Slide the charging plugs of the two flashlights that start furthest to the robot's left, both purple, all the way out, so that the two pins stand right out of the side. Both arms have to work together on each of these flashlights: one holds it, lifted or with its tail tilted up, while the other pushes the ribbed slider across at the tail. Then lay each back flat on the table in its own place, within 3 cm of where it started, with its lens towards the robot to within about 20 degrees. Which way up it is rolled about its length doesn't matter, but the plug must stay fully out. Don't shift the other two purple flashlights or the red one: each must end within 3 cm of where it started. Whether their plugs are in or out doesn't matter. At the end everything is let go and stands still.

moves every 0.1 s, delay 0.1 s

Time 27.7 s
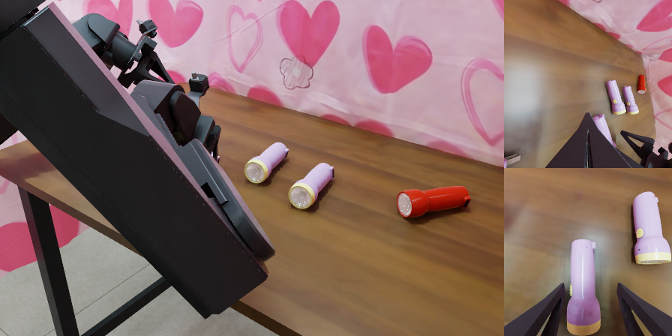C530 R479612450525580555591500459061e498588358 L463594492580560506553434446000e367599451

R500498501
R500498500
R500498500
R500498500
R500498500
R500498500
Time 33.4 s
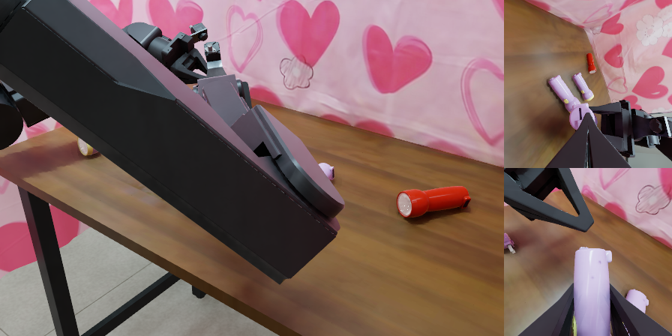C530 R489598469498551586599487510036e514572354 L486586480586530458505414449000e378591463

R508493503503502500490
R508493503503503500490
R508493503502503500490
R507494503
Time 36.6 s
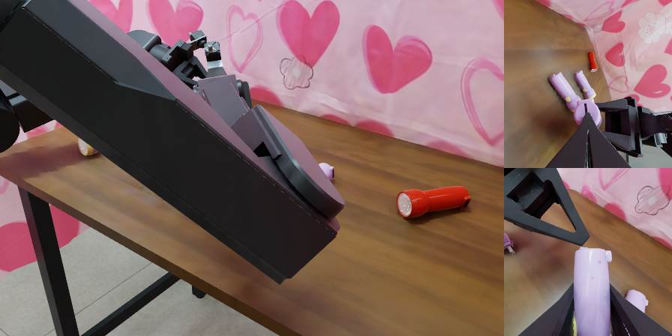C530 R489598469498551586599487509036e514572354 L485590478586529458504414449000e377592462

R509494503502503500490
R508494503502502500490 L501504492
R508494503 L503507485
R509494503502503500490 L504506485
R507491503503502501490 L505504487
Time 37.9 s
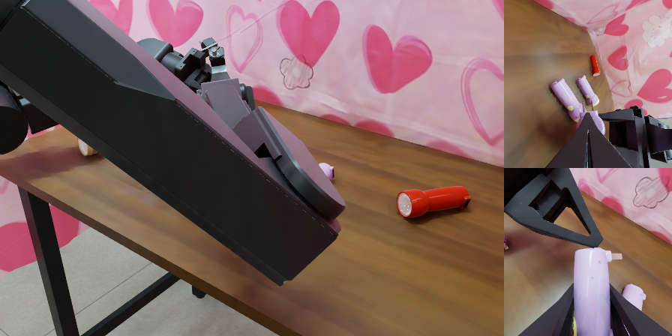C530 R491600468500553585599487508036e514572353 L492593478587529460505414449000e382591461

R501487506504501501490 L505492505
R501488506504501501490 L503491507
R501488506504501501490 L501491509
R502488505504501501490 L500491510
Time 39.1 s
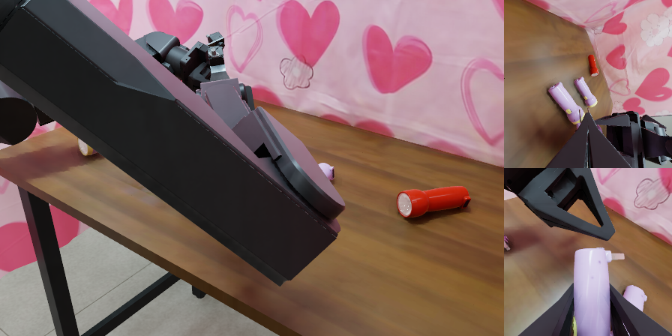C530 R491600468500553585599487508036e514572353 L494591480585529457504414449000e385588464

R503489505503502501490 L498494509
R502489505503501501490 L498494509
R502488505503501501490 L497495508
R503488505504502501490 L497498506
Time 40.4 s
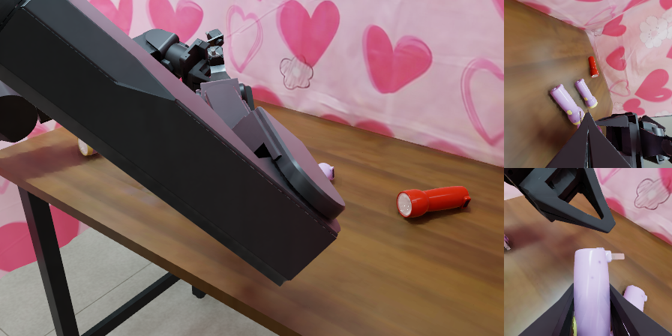C530 R490600468499553585599487509036e514572353 L494590482586529457504414449000e384588465

R504488505504502500490
R504489505503502501490
R503489504503501501490
R498493500498507502490 L495496504498494501500
R495498495493514503490 L491493508495488502500
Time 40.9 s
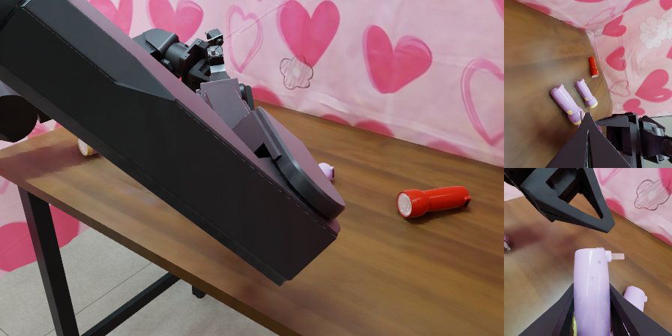C530 R490600468499552585599487509036e514572353 L494590482586529458504414449000e384588465

R482496494494513504490 L487489506496486500500
R474499492494511505490 L486492503495486501500
R477503491493511505490 L486492502495487501500
R478505491492511505490 L488489503496487500500
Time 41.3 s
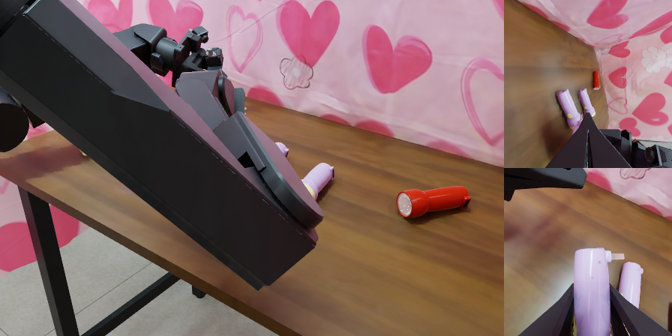C530 R490603464517566573598490486036e509577358 L489587488592530475518410460000e380591461

R475509490491511505490 L494491498498493499500
R473512490491511505490 L499496493
R474517491491511505490 L502501492
R476521491490511505490 L502502492
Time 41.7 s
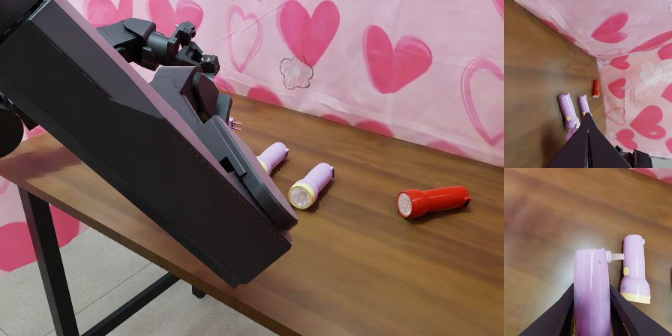C530 R486606459527577558594492467035e503582364 L486585491594530483523409464000e378593459

R481531492489511504490 L502502492
R486540493489511504490 L502502492
R490533494492508503490 L502502492
R493523496496503501490 L502502492
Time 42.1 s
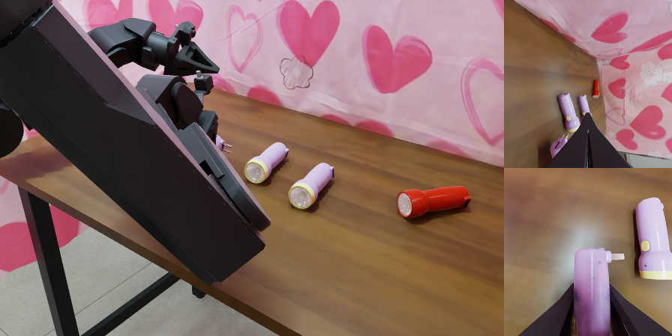C530 R480616456530585544589492454035e497587369 L486585491594530483523409464000e378593459

R496516499 L502502493
R495515499 L502501495
R494513498e498501501 L501500498
R493509499499500502529e499500502
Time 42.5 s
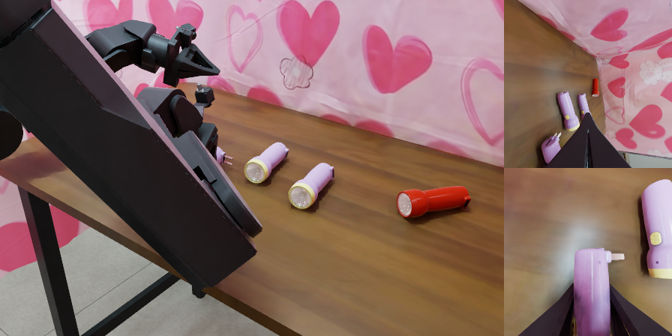C530 R481621456532585542587491452035e495588369 L486585489594530483522409465000e379594458

R495505499499499500529
R498502500499500500526
R498502500500500500507
R499501501
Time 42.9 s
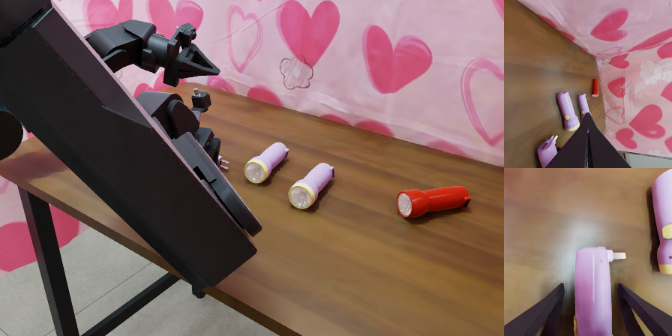C530 R479622455531586542588491453062e495588369 L486585489594530483522409465000e379594458

R498502501
R498502500
R496495497
R494489494
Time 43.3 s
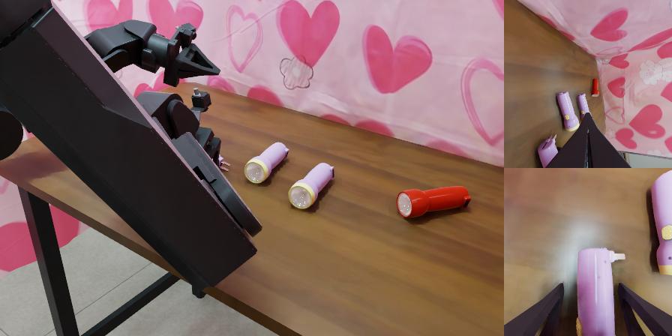C530 R479623455531586541588491453063e495588369 L486585489594530483522409465000e379594458

R492478493504499500500
R491470494509498500500
R491471494509498501500
R491483495505499501500e507495499
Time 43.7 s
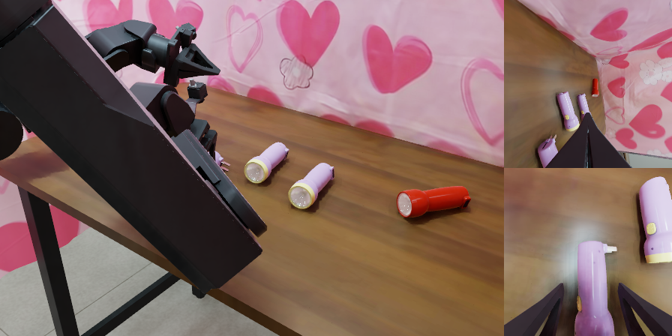C530 R477616453531584545588494452063e496587368 L487585489594530483522409465000e379594458

R493487495505499501500e507494501
R494486496504498499500
R495483497505499500500
R494485499505499500500
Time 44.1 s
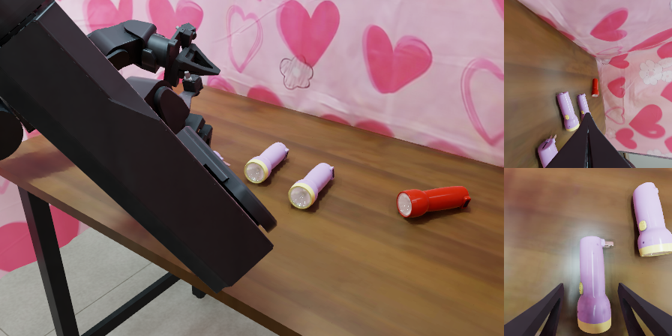C530 R476612450530582549588496452063e499586367 L487585489594530483522409465000e379594458

R495487498504499501500
R496489497504499500500
R496489497504499500500e506494502
R495490496503499500500e507493503
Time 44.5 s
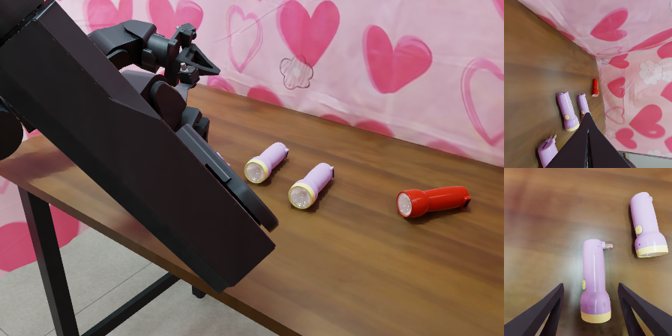C530 R475608450530580552588499452063e499585367 L487585489594530483522409465000e379594458

R496491499
R497493501
R497495500
R497495500
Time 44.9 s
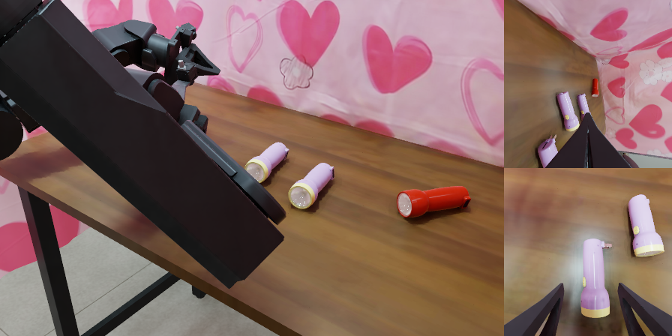C530 R474607449530579554588499453063e501584367 L487585489594530483522409465000e379594458

R497495501
R497496501
R497496501
R497496501
R498496501
R498496501
R498496500
R498496501
R498496501
R498496501
R498496501
R498496501
R498496501
R498496501
R499497501
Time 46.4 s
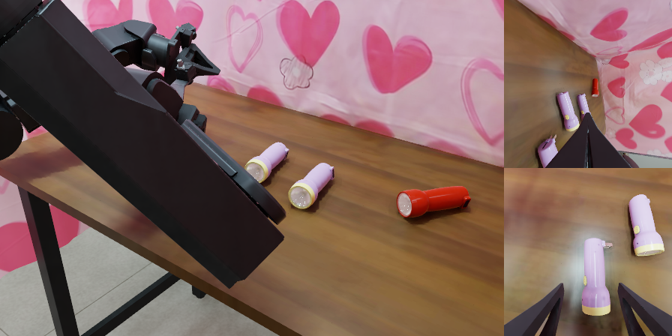C530 R474606449529579554588499453063e501584367 L487585489594530483522409465000e379594458

R499498501
hold
hold
hold
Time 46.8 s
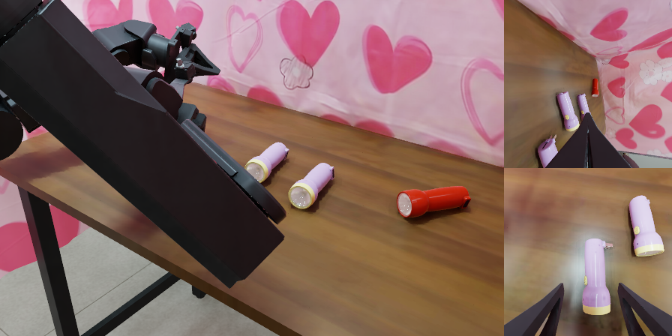C530 R474606449529579554588499453063e501584367 L487585489594530483522409465000e379594458

hold
hold
hold
hold
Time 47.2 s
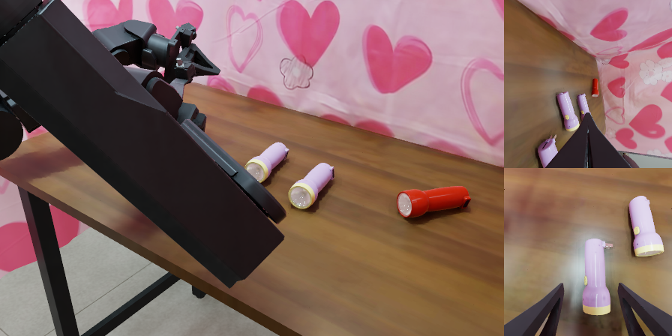C530 R474606449529579554588499453063e501584367 L487585489594530483522409465000e379594458

done
